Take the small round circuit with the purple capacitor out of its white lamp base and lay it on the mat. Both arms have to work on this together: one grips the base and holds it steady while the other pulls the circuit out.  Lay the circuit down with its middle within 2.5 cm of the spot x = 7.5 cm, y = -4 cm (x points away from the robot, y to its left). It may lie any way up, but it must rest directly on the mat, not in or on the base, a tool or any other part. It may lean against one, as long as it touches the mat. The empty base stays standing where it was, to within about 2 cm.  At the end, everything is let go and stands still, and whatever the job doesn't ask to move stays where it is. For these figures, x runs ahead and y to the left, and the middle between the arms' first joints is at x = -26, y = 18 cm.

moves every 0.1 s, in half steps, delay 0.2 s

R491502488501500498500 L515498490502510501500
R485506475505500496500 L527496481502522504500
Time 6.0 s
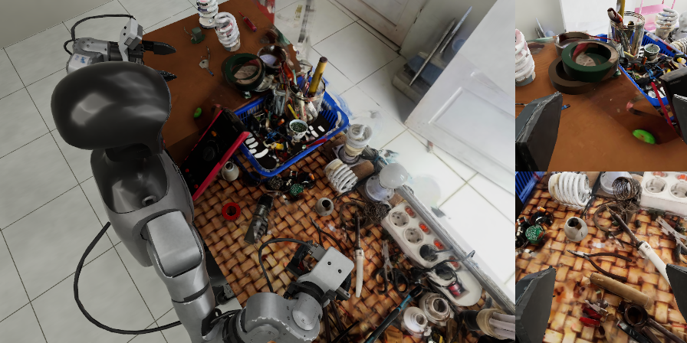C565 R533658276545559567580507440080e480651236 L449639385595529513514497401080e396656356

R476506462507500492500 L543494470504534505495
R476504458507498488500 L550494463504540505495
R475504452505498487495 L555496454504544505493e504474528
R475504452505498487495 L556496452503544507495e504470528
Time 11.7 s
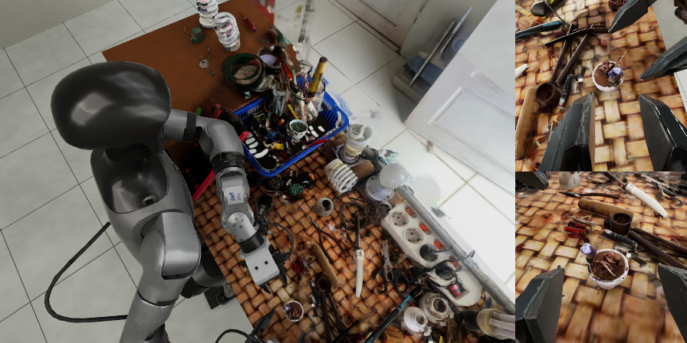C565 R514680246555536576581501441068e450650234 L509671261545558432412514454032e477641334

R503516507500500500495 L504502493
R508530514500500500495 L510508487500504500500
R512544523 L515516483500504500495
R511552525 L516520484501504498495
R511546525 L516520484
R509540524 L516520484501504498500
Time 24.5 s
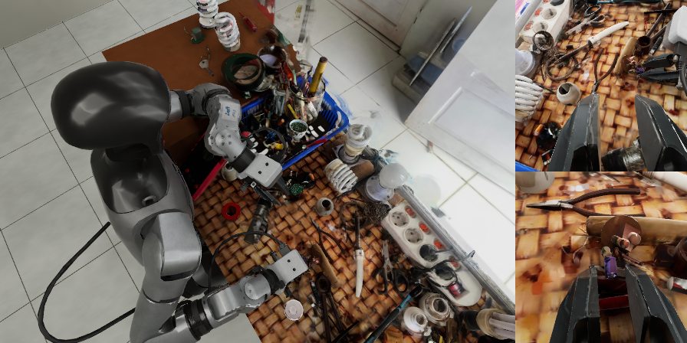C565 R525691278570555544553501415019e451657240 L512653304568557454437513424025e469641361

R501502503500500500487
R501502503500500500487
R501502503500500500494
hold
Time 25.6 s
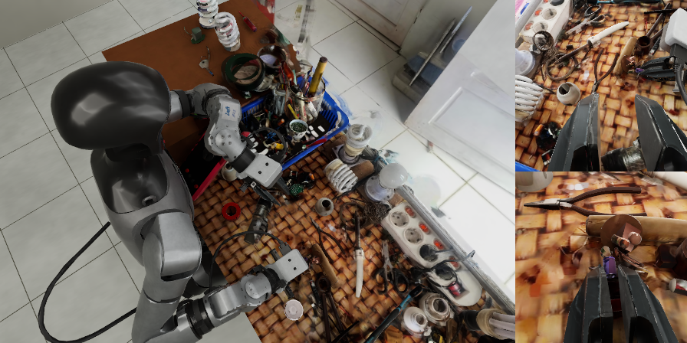C565 R525691278570556544553500415009e452658240 L512653304568557454437513424025e469641361

R501462503499496502500
R507454509494490510500
R511446516490482517500
R511460521485478526500e608480478
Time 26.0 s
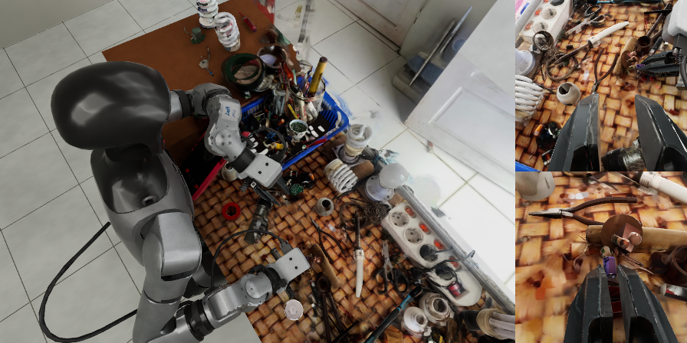C565 R526687279570557544554500416009e455657239 L512653304568557454437513424025e469641361

R506480517480476530500e613470486
R507496516479476532500
R510502515479478532500
R512506514476478532500
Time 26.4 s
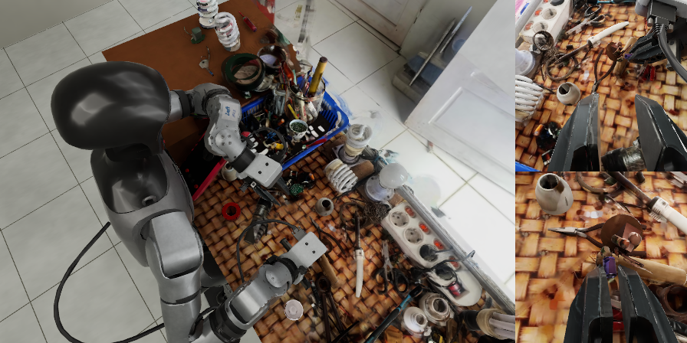C565 R529679283556568547565498424008e473653236 L512653304568557454437513424025e469641361

R511510516474478531500e591430512
R512512514473478530500e581420516
R513512517474478529500
R514510523475478527500
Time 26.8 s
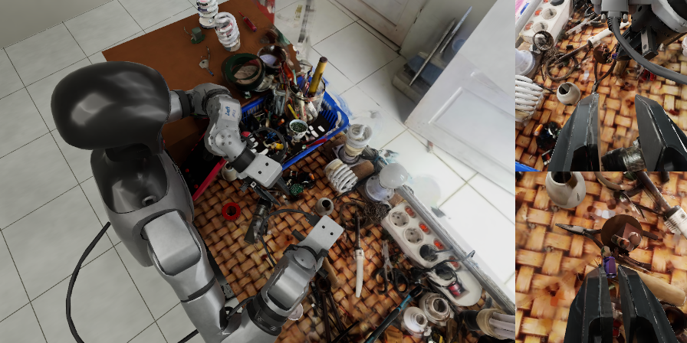C565 R533678286538582542577497436008e491645239 L512653304568557454437513424025e469641361

R518512513470478524500
R523514504466480522500e557442557
R527514502465482519500e549442562
R528516500465482516500
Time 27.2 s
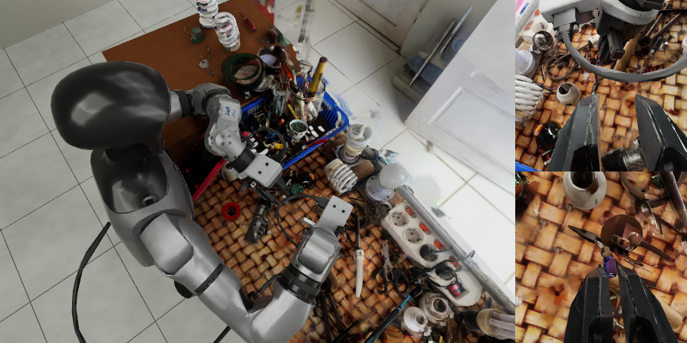C565 R535678293519592535587501450008e503635247 L512653304568557454437513424025e469641361

R528518503466482514500
R530516504468484511500
R534510502471488506500
R531506500477490503500
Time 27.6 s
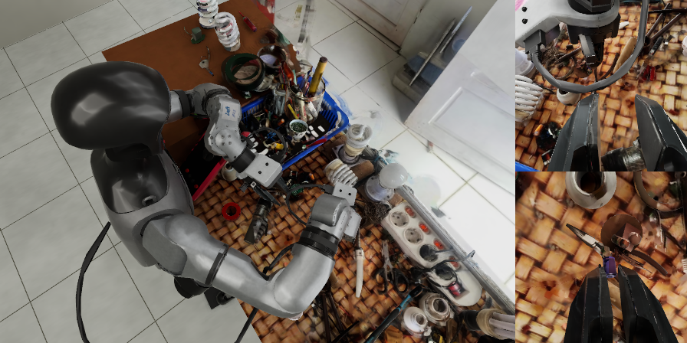C565 R538680296505598518593502464008e511627259 L512653304568557454437513424025e469641361

R530502501483492501500
R525496501491498499500
R521488501
R516484500501504494500
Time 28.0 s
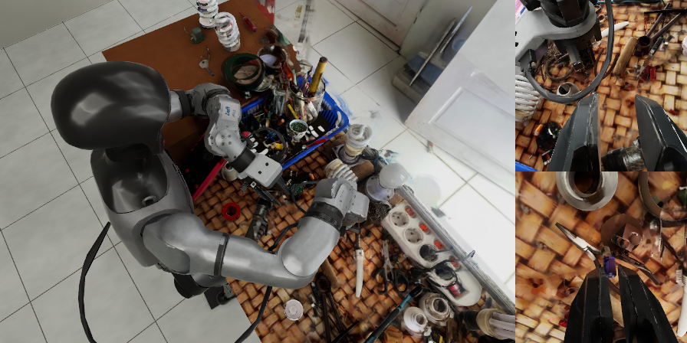C565 R541684297499600505596503472008e514625269 L512653304568557454437513424025e469641361

R515482506503502495500
R515482506503502495500
R516482505503502495500
R515482506504502493500
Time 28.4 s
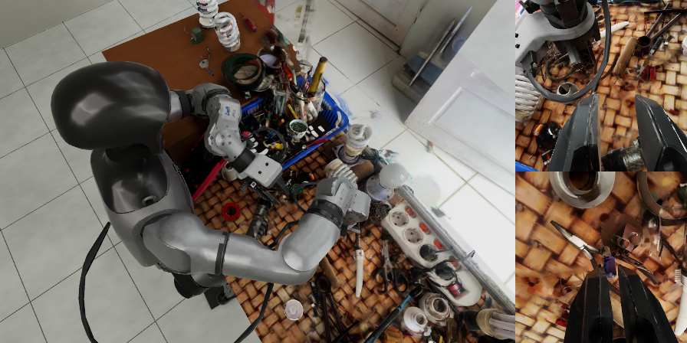C565 R541684297498600503596503472008e514625270 L512653304568557454437513424025e469641361

R515482506504504493500
R515482506504504493500
R515482506503504495500
R515484506505504496500
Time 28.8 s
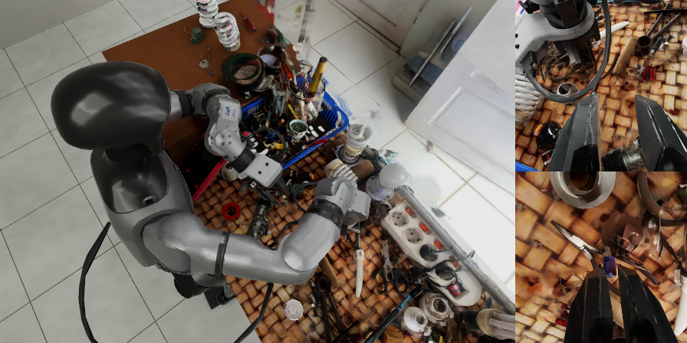C565 R541684297498600503596503473008e514625270 L512653304568557454437513424025e469641361

R515484506505504496500
R514484508505502496500
R513484505503502495500
R513484505503502495500
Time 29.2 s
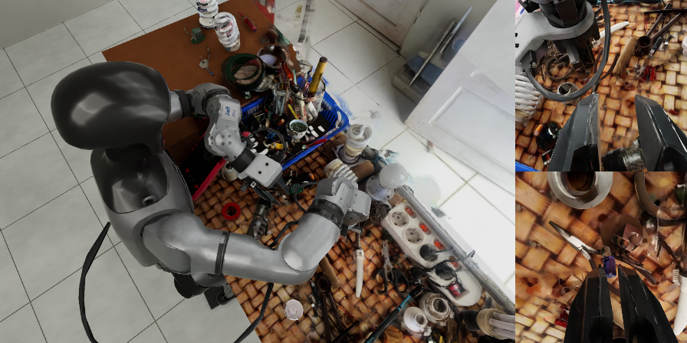C565 R542684297498600503596502472008e514625270 L512653304568557454437513424025e469641361

R513484505503504495500
R513482505503504495500
R513484505503504495500
R515482506504502493500
R515482506504502493500
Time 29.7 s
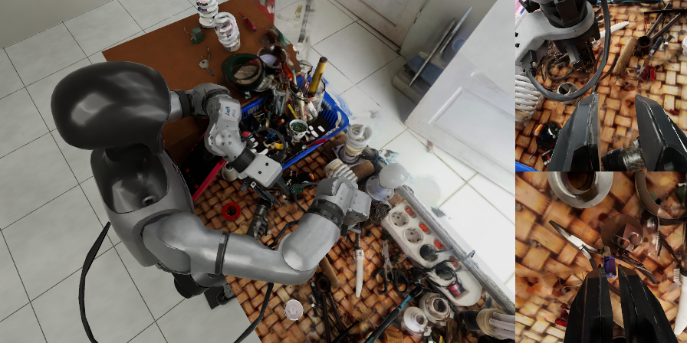C565 R542684297498600503596503472008e514625270 L512653304568557454437513424025e469641361

R514484508505502496500
R515484506505504496500
R516482505503504495500
R513484505503504495500
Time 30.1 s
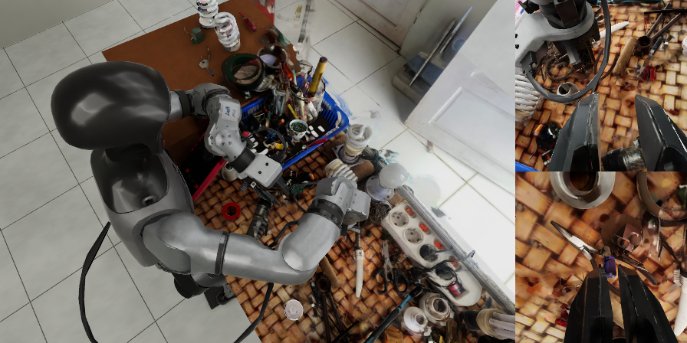C565 R541684297498600503596502473008e514625270 L512653304568557454437513424025e469641361

R513484505503504495500
R515482506503502495500
R514482508503502495500
R515492506504502493500
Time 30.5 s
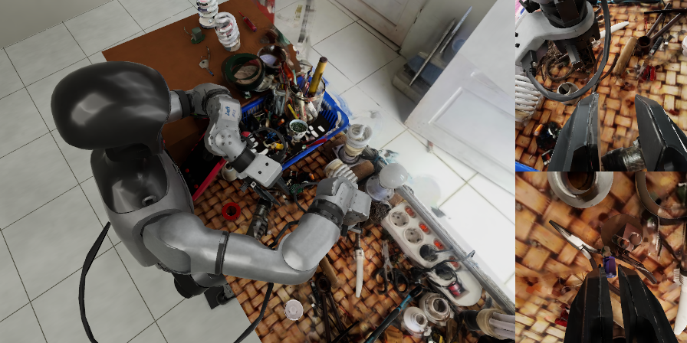C565 R542684297498600503596503472008e514625270 L512653304568557454437513424025e469641361

R518502506504504493500
R518506506506504494500
R518506506505504496500
R518500506505502496500
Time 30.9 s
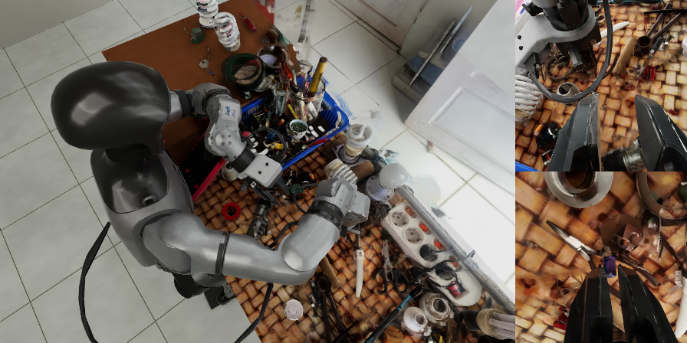C565 R542686296498600502596502472008e514626270 L512653304568557454437513424025e469641361

R516496508503502495500
R516492505503502495500
R514492504501502494500
R513492505501502494512
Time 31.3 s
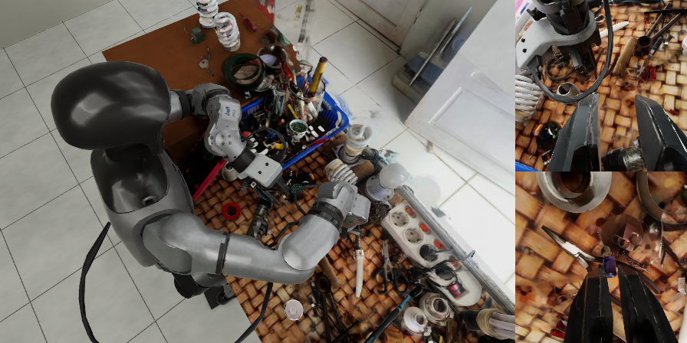C565 R542688297498600504596503472008e514627271 L512653304568557454437513424025e469641361

R513492505501502494512
R511490504503502495509
R514486504503502495500
R513486505503504495500
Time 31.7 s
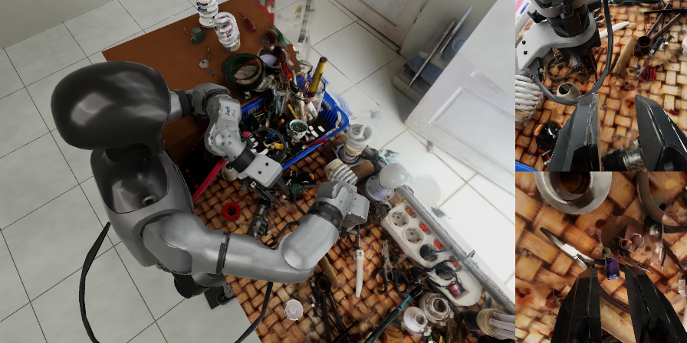C565 R542688297498600503596502472019e514628271 L512653304568557454437513424025e469641361

R514486504503504495500
R514486504503504495500
R513476505505504496500
R514466504505504496500
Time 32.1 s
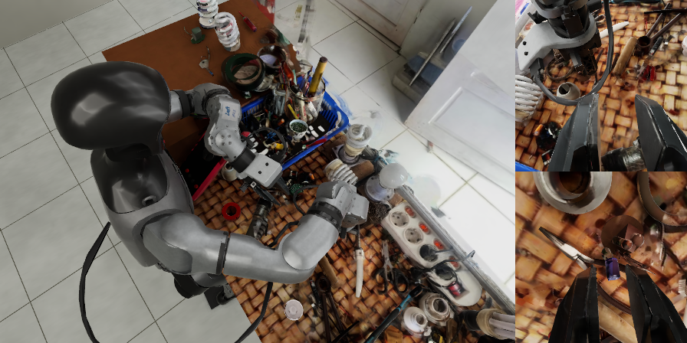C565 R542689297499600503596502472020e514628271 L512653304568557454437513424025e469641361

R513446501503504495500
R513434498503502495500
R509428493502502497520
R504426489502504497520
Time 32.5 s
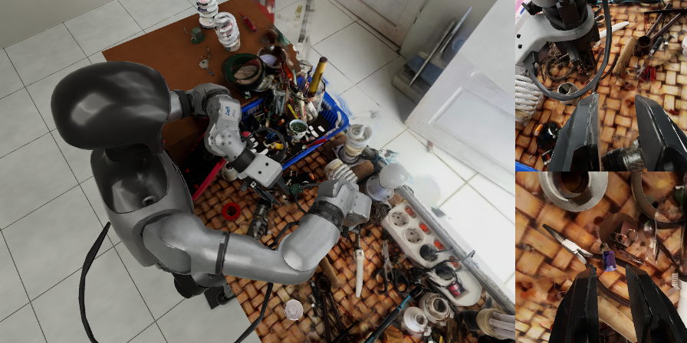C565 R543684297499600504596502472020e514625270 L512653304568557454437513424025e469641361

R507446492502504497511
R507470497
R511484502
R512482503503504495500
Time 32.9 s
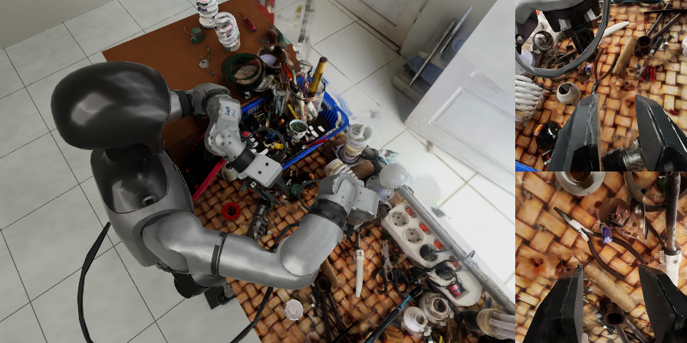C565 R542676295499600503596502472039e513620268 L512653304568557454437513424025e469641361

R514482504504504493500
R514482504504504493500
R514482504504504493500
R514482504503504495500
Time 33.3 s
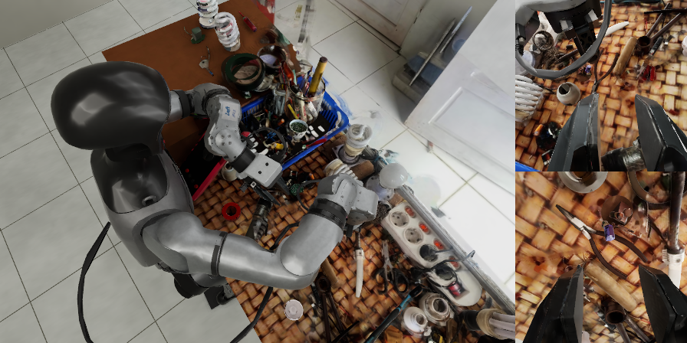C565 R541676295498600503596503472039e513620268 L512653304568557454437513424025e469641361

R514484504505504496500
R514484504504504493500
R515482506504502493500
R513482505503504495500
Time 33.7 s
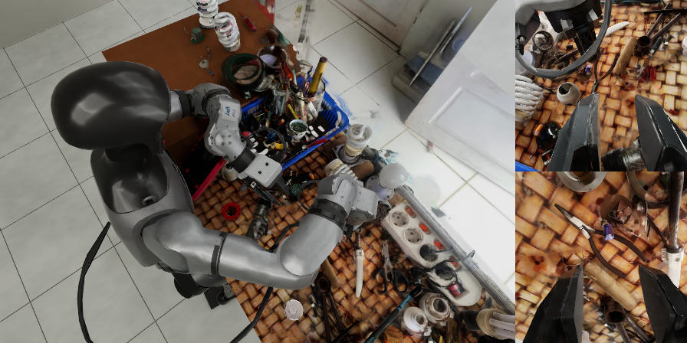C565 R542676294498600503596502472039e513620268 L512653304568557454437513424025e469641361

R513484505505504496500
R513484505505504496500
R512482507506502494500
R513482505503504495500
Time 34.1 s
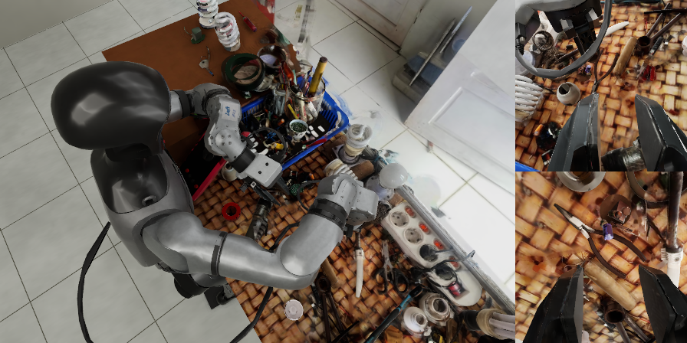C565 R542676294498600502596502472039e513620268 L512653304568557454437513424025e469641361

R513484505503504495500
R513484505503504495500
R513484505506502494500
R513482505506502494500
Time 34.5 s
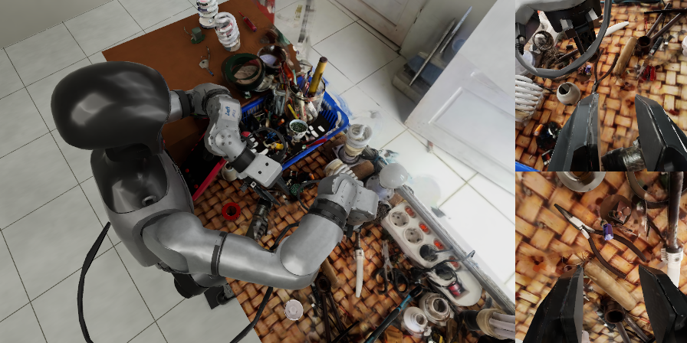C565 R542676294498600502596502472039e513620268 L512653304568557454437513424025e469641361

R512482507506502494500
R513484505503504495500
R513484505503504495500
R513484505503504495500
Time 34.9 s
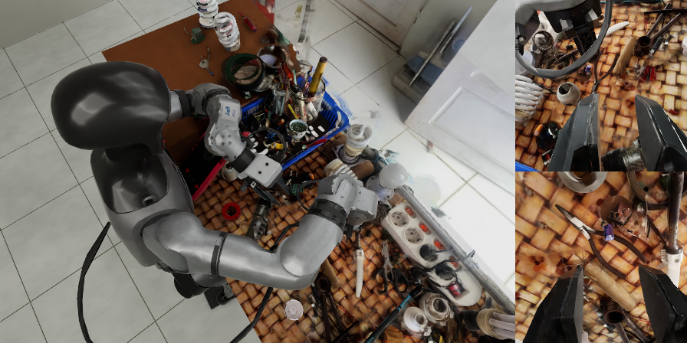C565 R542676295498600503596502473039e513620268 L512653304568557454437513424025e469641361

R513484505503504495500
R513484505504504493500
R513482505504504493500
R512482507505502496500
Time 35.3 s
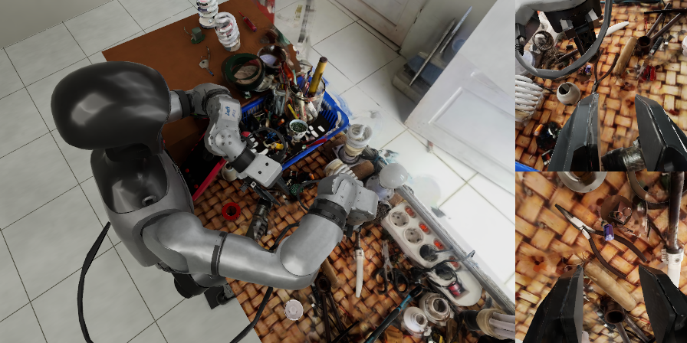C565 R542676294498600502596502472039e513620268 L512653304568557454437513424025e469641361

R513484505505504496500
R514484504505504496500
R513482505506504494500
R513482505504504493500
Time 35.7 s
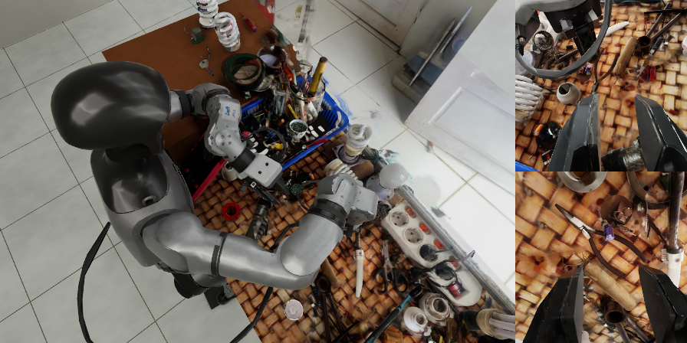C565 R542676294498600502596502472039e513620268 L512653304568557454437513424025e469641361

R513484505503504495500
R513484505505504496500
R513484505505504496500
R513484505505502496500
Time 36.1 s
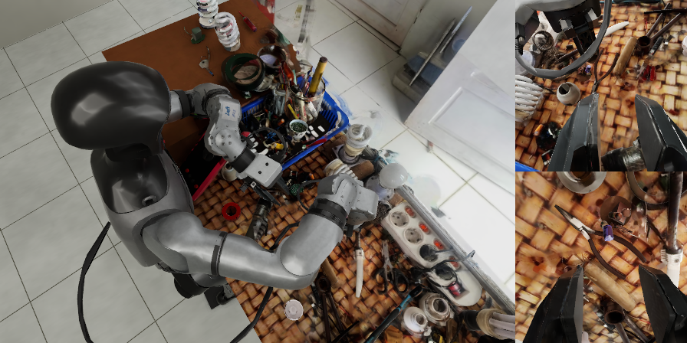C565 R542676295498600503596502472039e513620268 L512653304568557454437513424025e469641361

done
